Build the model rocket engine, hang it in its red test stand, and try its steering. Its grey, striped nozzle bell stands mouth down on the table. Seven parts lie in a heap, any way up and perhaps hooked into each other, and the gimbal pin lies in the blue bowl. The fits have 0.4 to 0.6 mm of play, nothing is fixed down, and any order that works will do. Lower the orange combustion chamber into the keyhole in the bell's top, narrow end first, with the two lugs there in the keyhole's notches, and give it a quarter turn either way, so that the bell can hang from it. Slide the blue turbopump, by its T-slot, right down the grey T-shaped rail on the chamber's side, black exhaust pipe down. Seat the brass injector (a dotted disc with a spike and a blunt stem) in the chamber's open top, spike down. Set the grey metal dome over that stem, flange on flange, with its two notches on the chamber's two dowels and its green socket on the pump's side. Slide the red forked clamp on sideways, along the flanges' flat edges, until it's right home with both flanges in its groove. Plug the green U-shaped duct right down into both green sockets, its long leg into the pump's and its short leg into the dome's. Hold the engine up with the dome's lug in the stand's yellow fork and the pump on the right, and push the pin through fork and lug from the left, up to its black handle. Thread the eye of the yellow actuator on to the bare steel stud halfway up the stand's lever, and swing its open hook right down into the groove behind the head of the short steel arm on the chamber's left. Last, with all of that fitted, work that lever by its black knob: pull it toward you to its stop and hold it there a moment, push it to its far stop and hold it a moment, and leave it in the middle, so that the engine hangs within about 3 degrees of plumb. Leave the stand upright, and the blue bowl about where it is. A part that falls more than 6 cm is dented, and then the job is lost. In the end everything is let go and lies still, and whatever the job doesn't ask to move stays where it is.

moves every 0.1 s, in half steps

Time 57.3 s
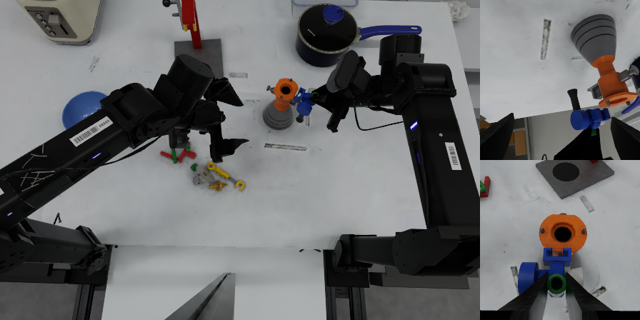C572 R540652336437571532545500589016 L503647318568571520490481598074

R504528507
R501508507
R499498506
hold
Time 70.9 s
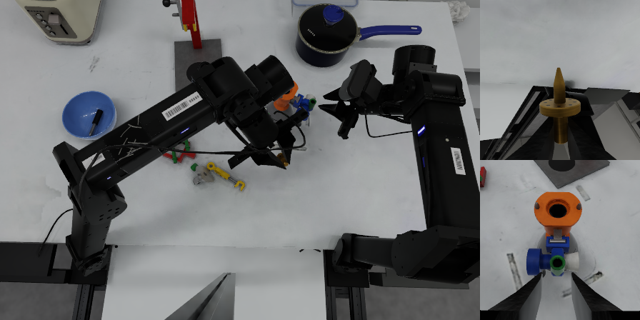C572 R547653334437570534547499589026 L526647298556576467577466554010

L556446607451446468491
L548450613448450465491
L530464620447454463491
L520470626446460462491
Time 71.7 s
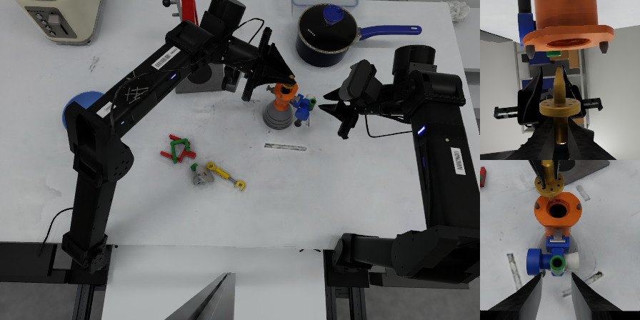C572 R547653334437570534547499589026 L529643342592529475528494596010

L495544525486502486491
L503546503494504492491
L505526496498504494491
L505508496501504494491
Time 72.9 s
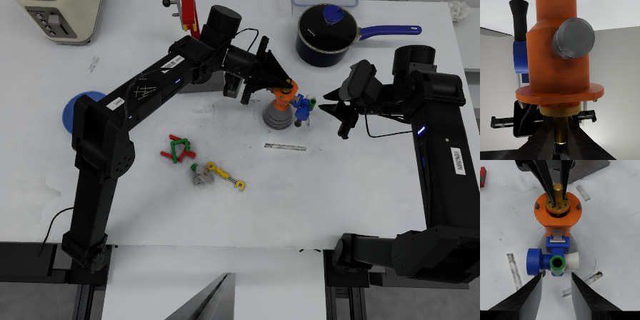C572 R547653334437570534547499589026 L529650343593523473529497596010

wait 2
L500504500
L500506500
L500508500
L500508500
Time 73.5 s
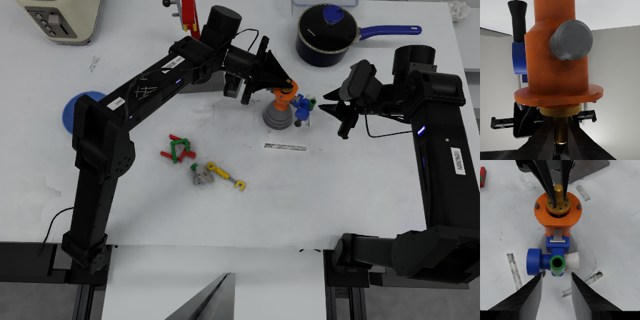C572 R547653334437570534547499589026 L529650343593523473529496596010

L500510500
L500512500
L500516500
L500516500
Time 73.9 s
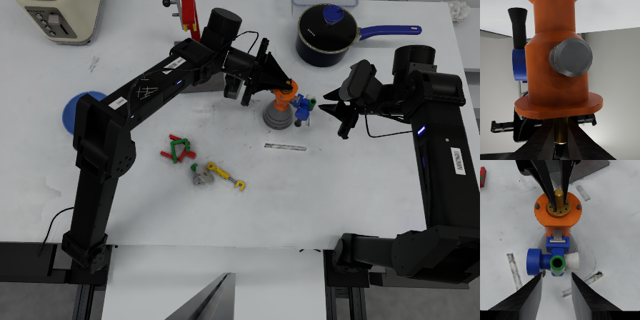C572 R547653334437570534547499589026 L529652343593523473529496596010

L499512498
L498510501
L498510501
L498508501
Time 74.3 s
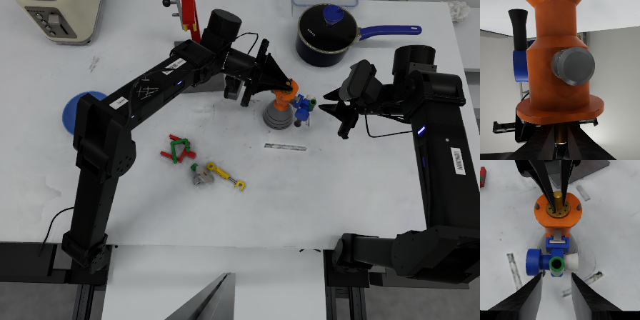C572 R547653334437570534547499589026 L529652343593522472529496595010

L498508501
L498508501
L500504503
hold
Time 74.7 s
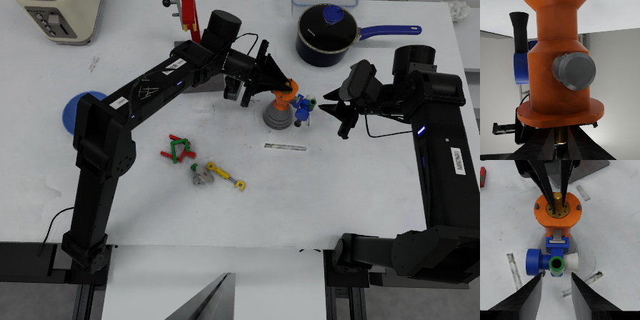C572 R547653334437570534547499589026 L529653343593523472529497596010

hold
L500502500500500503514
L500500500498500501511
L502500499500500500508
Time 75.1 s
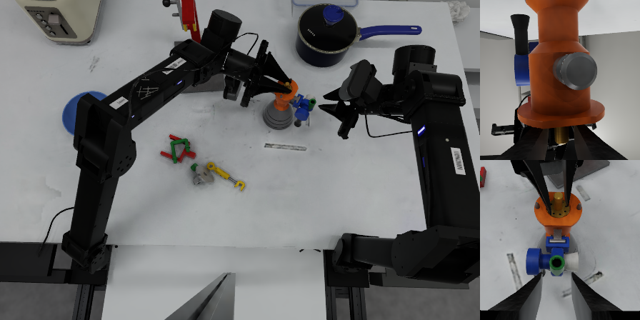C572 R547653334437570534547499589026 L529653343593523473529497596020

hold
L484494505
L465490511
L452484508500498503509
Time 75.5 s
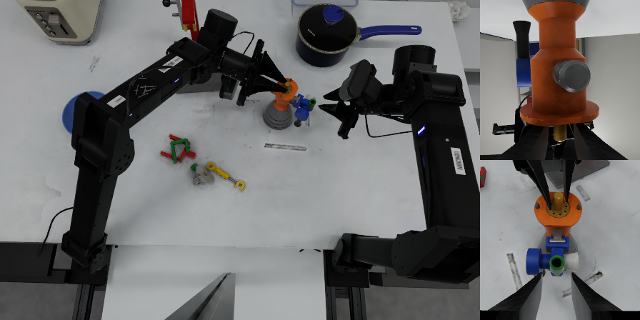C572 R547653334437570534547499589026 L526654345593524473528498596021

L452476498498498504509
L462472456495488517505
L470476422490478529500
L460482401491466536500
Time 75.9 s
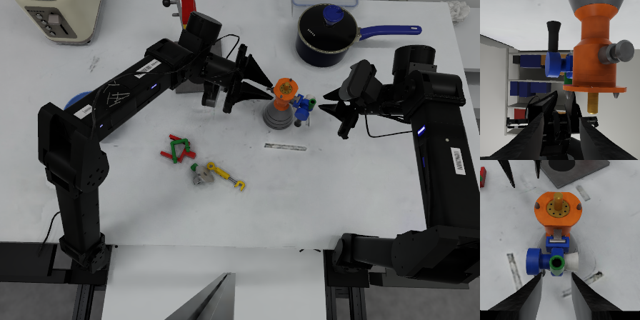C572 R547653334437570534547499589026 L518650335591536481518505598028

L448494392490462539500
L429514400492458538500
L420526411493456536500
L413540419494458531500
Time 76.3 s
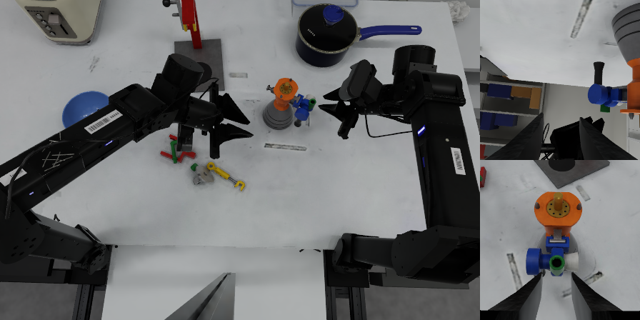C572 R547653334437570534547499589026 L504653314582557501492510599028

L410548424496460527500
L404556433499460524500
L404558439501460523500
L401564449502460519500
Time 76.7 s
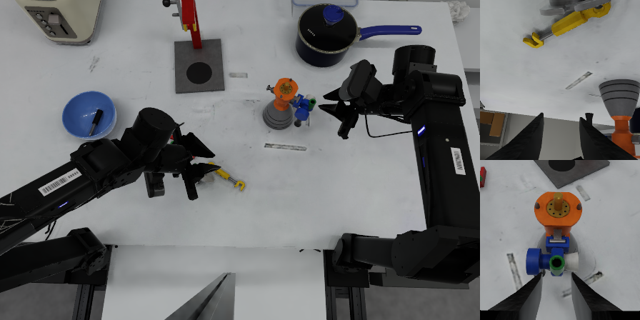C572 R547653334437570534547499589026 L486664300570569519467507594028

L401572454504460517500
L411572464504462515500
L420568475507466512500
L463554496505478506500
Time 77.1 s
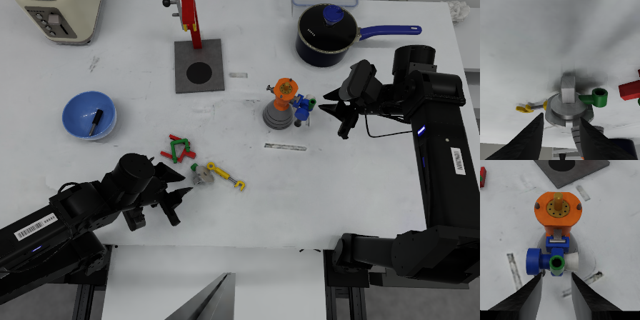C572 R547653334437570534547499589026 L469679293556576534448501586028

L500542513503488500500
L514516514505494496500
L508498509505498496500
L502492506
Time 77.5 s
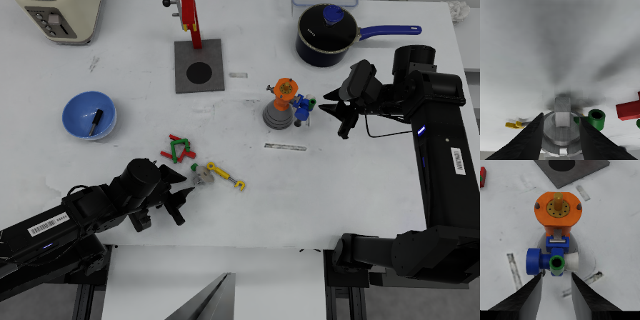C572 R547653334437570534547499589026 L470683294555575536445499584028

L500494503
L501494502
L501494502
L500496500
hold
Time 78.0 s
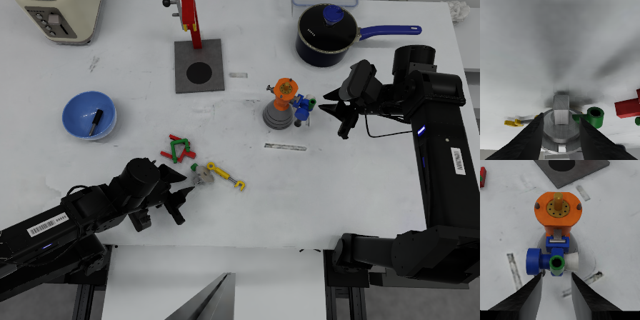C572 R547653334437570534547499589026 L470683294555575537445499584028

hold
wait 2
L508512506
L519524513
L523528515
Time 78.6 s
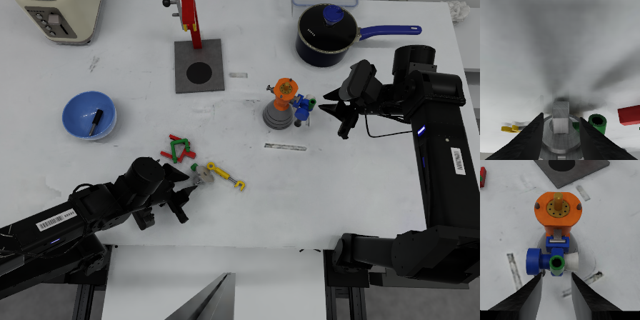C572 R547653334437570534547499589026 L472686296555576536446500584028

L523522515
L517514512
L513510510
L507506505
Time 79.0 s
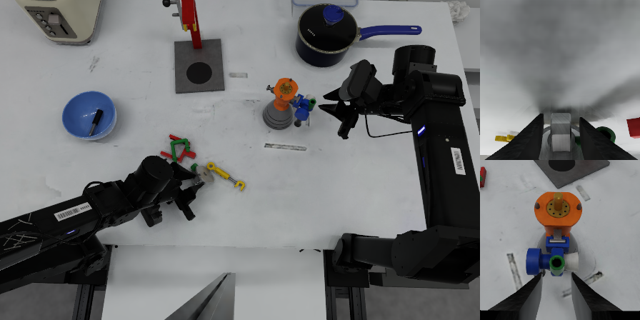C572 R547653334437570534547499589026 L475689298555575536446499584028

L501502502
L500502500502498499472
L500502500500498500472
L500500500500500500485
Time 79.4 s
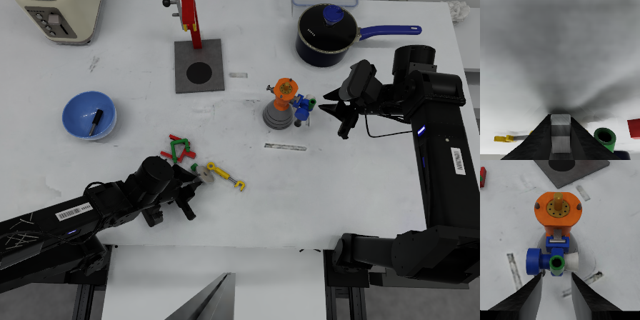C572 R547653334437570534547499589026 L475689298556575537445499584014

L500500500500500500487
L500502500500500500487
L500500500500500500487
L500480500
L500460500
L501448502
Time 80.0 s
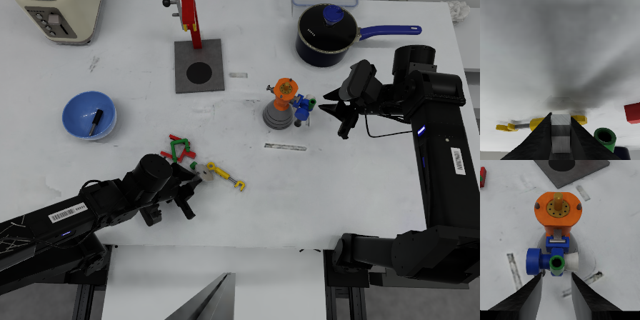C572 R547653334437570534547499589026 L475685298556574537445499584014

L500452500
L499474498
L499490498
hold
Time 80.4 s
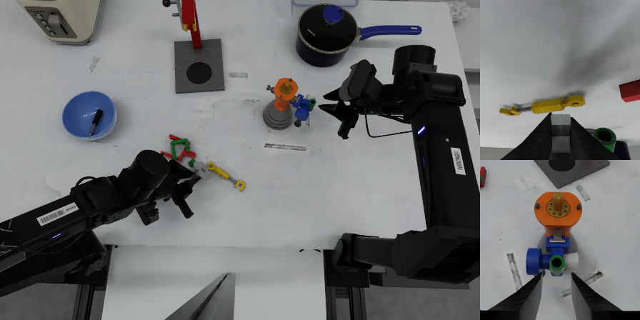C572 R547653334437570534547499589026 L475680298555575536445500584014

L501496502
L504494502
L504496502
L503496503
L501496502
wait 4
L511478514515510506490
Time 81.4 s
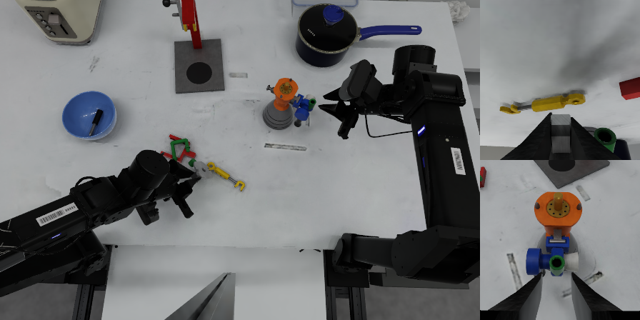C572 R547653334437570534547499589026 L476679298556574537446498584014

L521458526527520511490
L534434542546536522490
L539426548558544530490
L544422551565548535490
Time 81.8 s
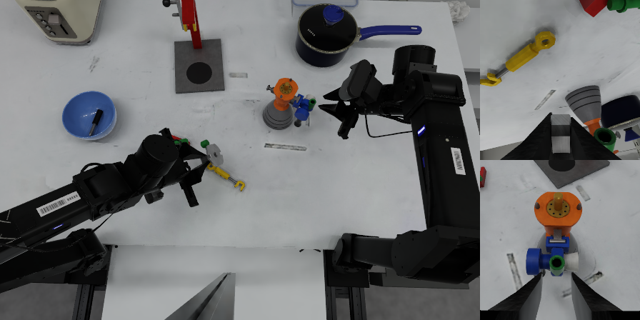C572 R547653334437570534547499589026 L483666306557568546467468589014

L546426553567548538490
L546430553568546543490
L547432555569544544490
L549436553571542546490
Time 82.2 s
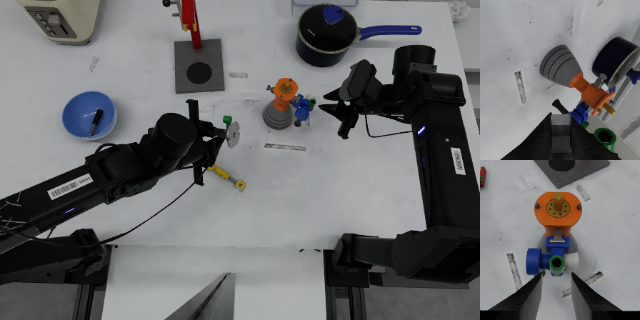C572 R547653334437570534547499589026 L493652316556560557503430571014

L549440553572540547490
L549446553572538550490
L550448552570536551490
L552456551570532554490
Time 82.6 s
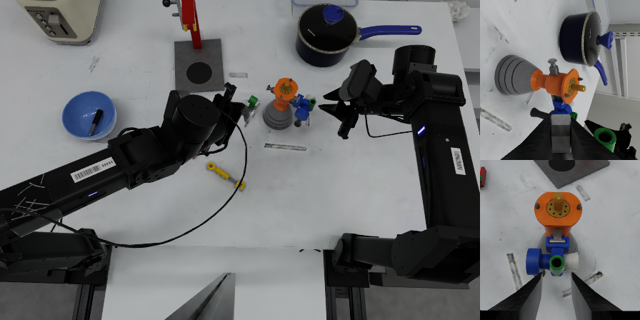C572 R547653334437570534547499589026 L504641326556549567539413531014

L552460551571530556490
L550468549570526557490
L549470548569524560490
L549478545569520562490
